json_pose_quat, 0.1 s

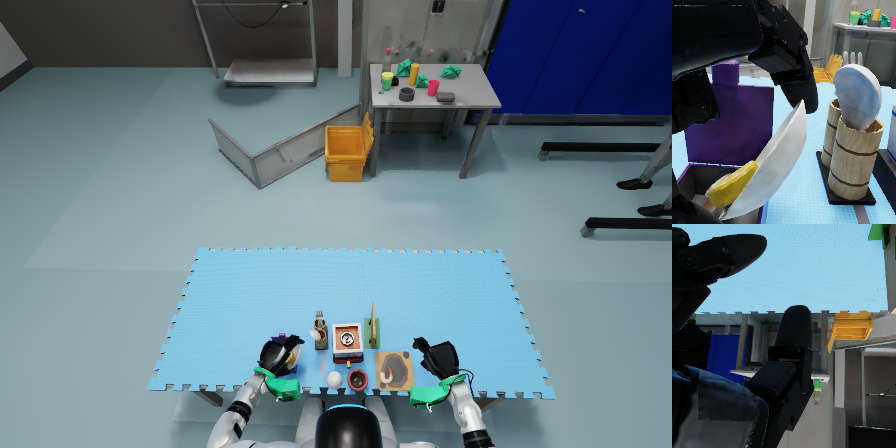R 276 -216 188, 46 25 -85, 74 42 52, 39, tips -3 58 135, -5 106 133, -43 38 56. L 303 165 99, 31 -38 -87, -76 45 -47, 85, tips 4 -35 135, 1 -132 137, -38 -38 67. Camera -45 6 1182, 64 2 -77, -1 -100 -3
{"right": {"position": [0.276, -0.216, 0.188], "rotation": [0.138, 0.485, 0.832, 0.233], "gripper": 0.039, "thumb": [-0.003, 0.058, 0.135], "index": [-0.005, 0.106, 0.133], "middle": [-0.043, 0.038, 0.056]}, "left": {"position": [0.303, 0.165, 0.099], "rotation": [0.046, -0.463, 0.849, -0.250], "gripper": 0.085, "thumb": [0.004, -0.035, 0.135], "index": [0.001, -0.132, 0.137], "middle": [-0.038, -0.038, 0.067]}}

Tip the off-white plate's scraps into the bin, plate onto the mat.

{"right": {"gripper": 0.045, "thumb": [-0.003, 0.059, 0.135], "index": [-0.005, 0.105, 0.133]}, "left": {"position": [0.303, 0.177, 0.102], "rotation": [-0.040, -0.475, 0.817, -0.326], "gripper": 0.041}}
